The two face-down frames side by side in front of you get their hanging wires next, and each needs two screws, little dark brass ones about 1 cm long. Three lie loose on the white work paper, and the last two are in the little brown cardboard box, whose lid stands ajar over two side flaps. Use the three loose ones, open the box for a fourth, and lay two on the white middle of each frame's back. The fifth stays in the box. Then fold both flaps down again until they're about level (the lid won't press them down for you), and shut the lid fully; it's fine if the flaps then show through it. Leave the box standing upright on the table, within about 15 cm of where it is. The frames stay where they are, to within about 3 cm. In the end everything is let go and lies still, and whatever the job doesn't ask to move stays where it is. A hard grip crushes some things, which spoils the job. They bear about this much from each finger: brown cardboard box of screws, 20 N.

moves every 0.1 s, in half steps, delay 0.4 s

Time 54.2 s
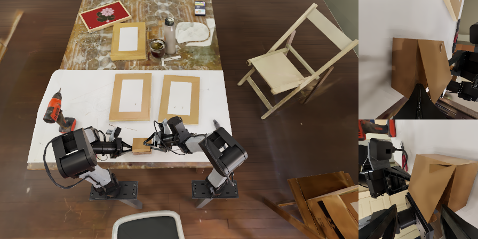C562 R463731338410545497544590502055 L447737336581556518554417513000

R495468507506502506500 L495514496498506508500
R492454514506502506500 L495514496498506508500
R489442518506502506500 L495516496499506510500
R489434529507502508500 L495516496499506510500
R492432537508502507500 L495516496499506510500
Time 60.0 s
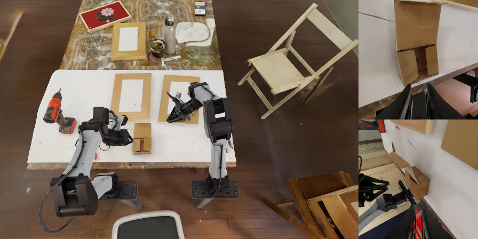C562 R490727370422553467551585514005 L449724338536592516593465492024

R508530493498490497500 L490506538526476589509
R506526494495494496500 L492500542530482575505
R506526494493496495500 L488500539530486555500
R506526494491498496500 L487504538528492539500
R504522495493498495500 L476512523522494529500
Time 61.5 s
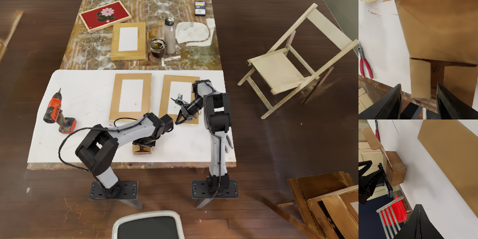C562 R497735369430558459548582532000 L452733343452586517587549502044

hold
hold
hold
hold
hold
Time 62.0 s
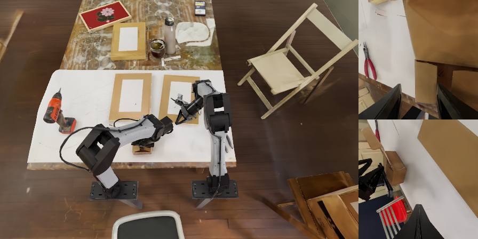C562 R497735369430558459548582532000 L450733344448583519585552504044

L502510499
L503518501500504500500
L497526499
L495528499
L485526502
L477524504
L476520507
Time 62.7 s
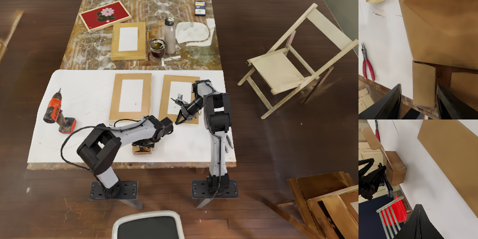C562 R497735369430558459548582532000 L450736344449583521586552504044

L475518508
L481512504
L488506500
L493502500
L496502500
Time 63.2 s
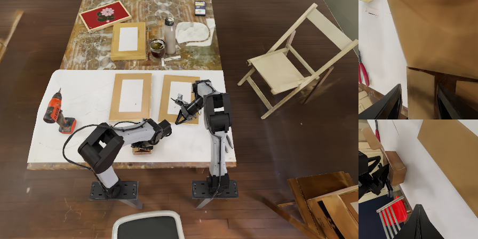C562 R497735369430558459548582532000 L447741344448583522585552504044

L496502500
L496502500
hold
hold
hold
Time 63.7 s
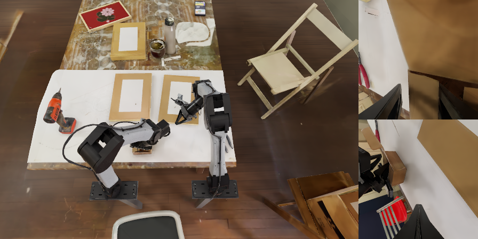C562 R497735369430558459548582532000 L446742344448583521585553503044

hold
hold
L497490499
L493478500502498496500
L499462510508498493500
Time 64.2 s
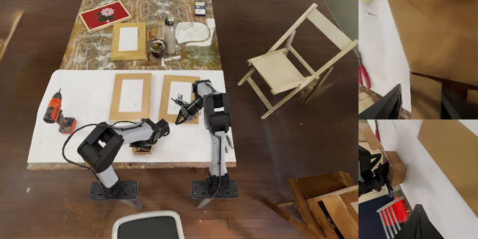C562 R497735369430558459548582532000 L446742345448583521585553502044

L507444517511500491500
L504442519511500491500
L502442520511500491500
L504452519509500492500
L507460517510502494500
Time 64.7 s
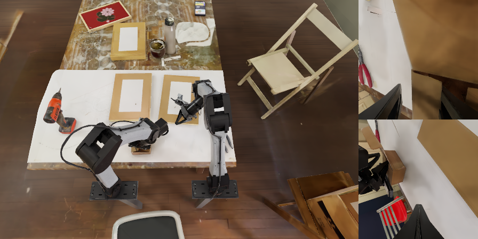C562 R497735369430558459548582532000 L444739344448583520585553503044

L518480515507502496495
L526494513505502497495
L524498505505502493479
L520500498505500488481
L515494498506500471479
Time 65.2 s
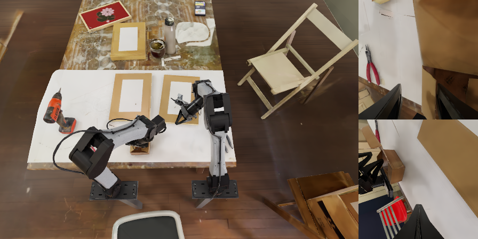C562 R497735369430558459548582532000 L443735344449583520585552503042

L509492495506500455487
L504486495504504440493
L501486495502506432500
L504492491498512429500
L509496488498516425500
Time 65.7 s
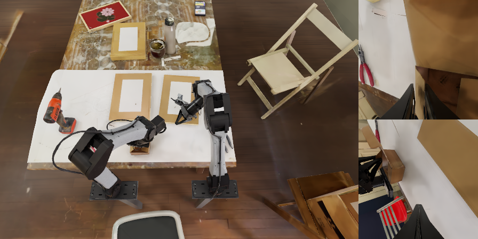C562 R497735369430558459548582532000 L445736345458588522591542505008

L515498486497520423500
L521496488500522421500
L526500489500524417500
L530504487499524415500
L533502490504524419500
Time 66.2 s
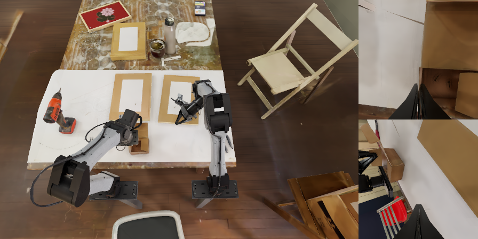C562 R497735369430558459548582532000 L440735345499597524599498511004

L537496492507522424500
L534482503514518441500
L528474509516516456500
L524474509515512470500
L518478511512508481500
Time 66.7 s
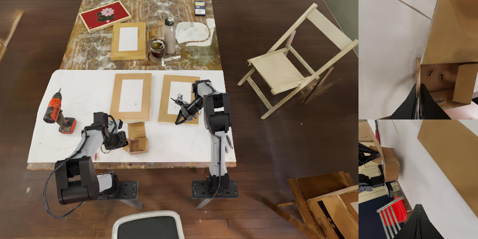C562 R497735369430558459548582532000 L439739342544588520588453511004

L504460514516506491505
L492442518519504496505
L480422517520504498508
L473406521523504500506
L501404522523506503509
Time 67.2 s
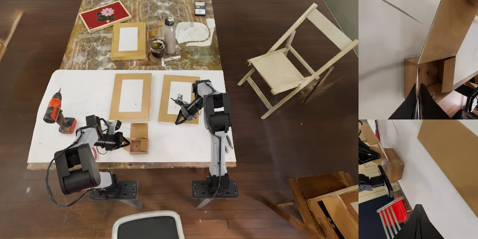C562 R497735369430558459548582532000 L441737342559578520579439506006

L532404523523506507507
L570446517515504510520
L592492507504498511518
L585526499494490510516
L567542488484482509508
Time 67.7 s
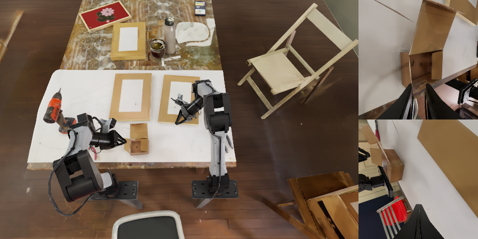C562 R497735369430558459548582532000 L440725342558578523580440501020

L541542495483480507505
L527542498482482506500
L515534498486486504500
L512524497489492502500
L508508498496494500500
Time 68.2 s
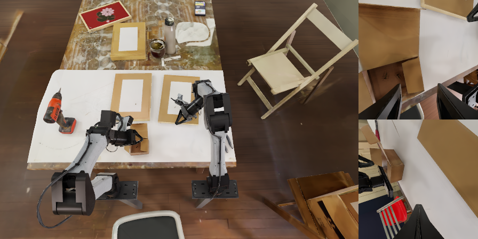C562 R497735369430558459548582532000 L456728343553581524584446495046

L506500499
L505498497
L506496499
L506496499
L506496499
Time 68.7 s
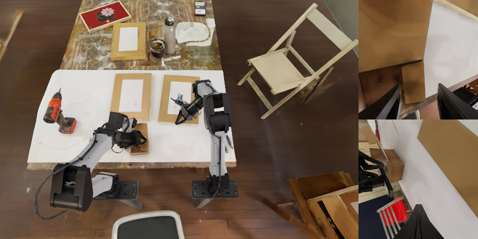C562 R497735369430558459548582532000 L458733343550584522585448503046

L504496500
L503496501
L503496501
hold
hold
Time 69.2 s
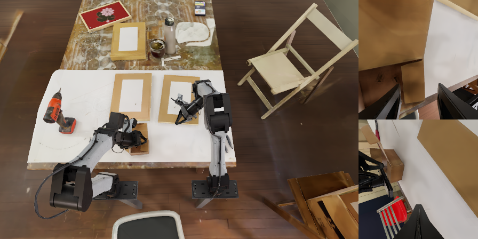C562 R497735369430558459548582532000 L458733343550584522585448504046

hold
hold
hold
L497500499504496500500
L497500499508492498500
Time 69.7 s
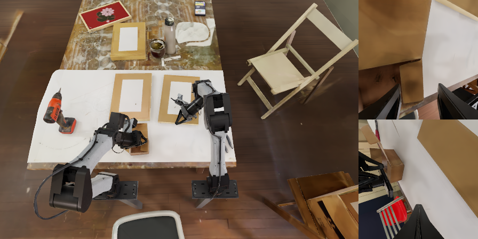C562 R497735369430558459548582532000 L458733343550584522585448503046

L500520496502492499500
L503540494494494501500
L510548494489498502500
L515546498489498502500
L517534502492498502500
L514530501492496502500
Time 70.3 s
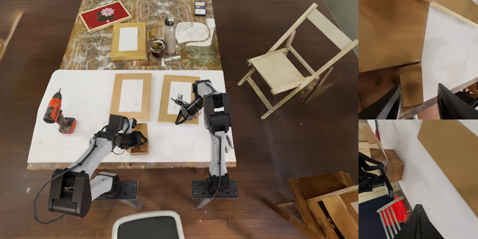C562 R497735369430558459548582532000 L459734344551582528585447503046

L506522499492496502500
L500516496492496502500
L497512495494498501500
L498510497
L498510497
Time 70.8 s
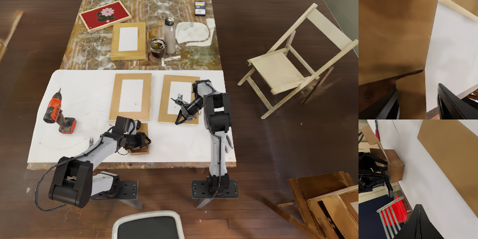C562 R497735369430558459548582532000 L462740345550582526585447504046

L500510496
L498506497
L499504498
hold
hold
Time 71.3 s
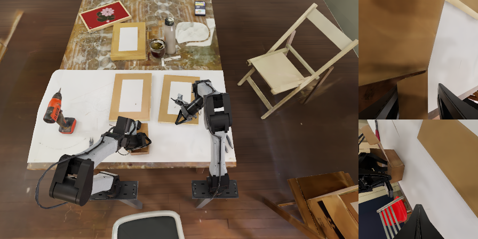C562 R497735369430558459548582532000 L462741345550583525585448506046

hold
hold
L508478509506500499500
L515456521512500497500
L517444520511500496500
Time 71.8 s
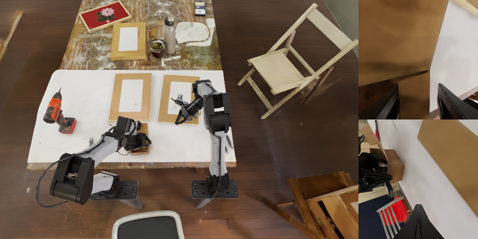C562 R497735369430558459548582532000 L462741344550583524585448506046

L516434523511498496500
L519432524511498496500
L523434524511500496500
L518446522511500496500
L512456521512500497500
L498480508506498499491
L488498500504500500491
